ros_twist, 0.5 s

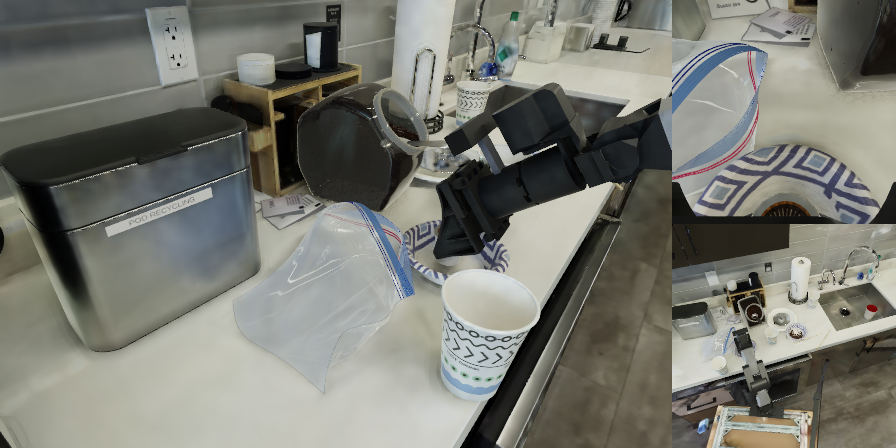R 368 191 38, 69 36 -63, 46 -89 0, 47. Camera 1 567 384, 75 -39 -53, -46 -89 1

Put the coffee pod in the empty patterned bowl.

twist: {linear: {x: 0.001, y: 0.001, z: -0.001}, angular: {x: 0.00, y: 0.00, z: 0.00}}
gripper: {position: 0.042}
